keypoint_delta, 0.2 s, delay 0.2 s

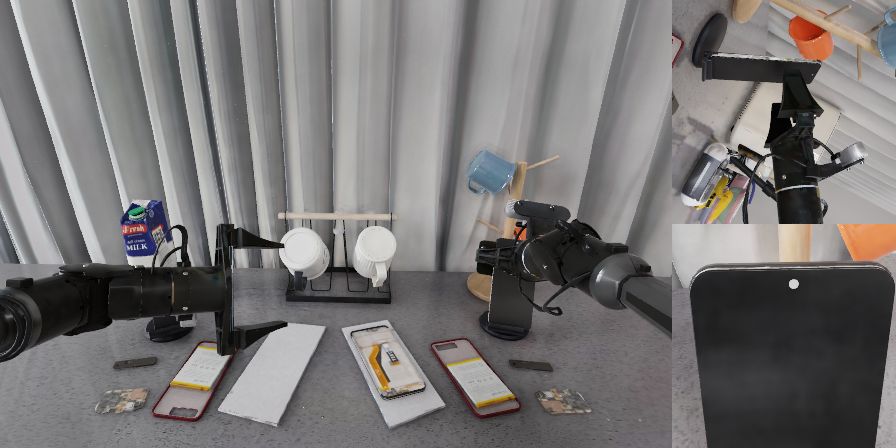R 317 328 593, 19 54 82, 97 3 -25, 99. L -87 284 458, 84 24 48, -4 -87 50, 99. Camera 476, 0 39 92, 100 0 0

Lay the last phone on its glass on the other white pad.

R512515523497500496485499509 L500500500500497502500504497
